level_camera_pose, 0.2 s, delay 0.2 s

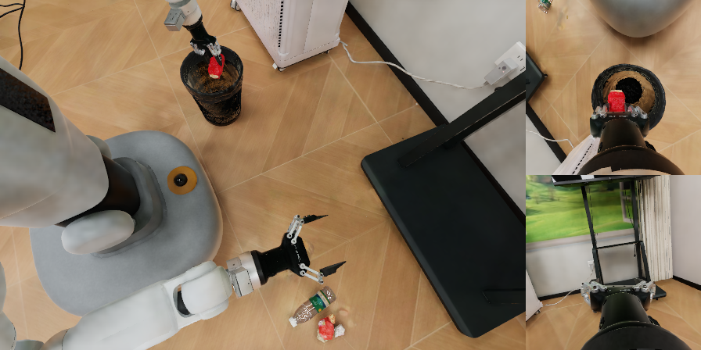R 162 578 60, 94 9 33, 32 15 -94, 101. L -174 759 703, 24 97 -7, -92 25 30, 43. Camera 1049, 0 94 34, 100 0 0
R541644265594509533532515406101 L457690426524597493408525530043

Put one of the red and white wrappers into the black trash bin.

R540666246591531528524517404101 L456696425524597493408525529066
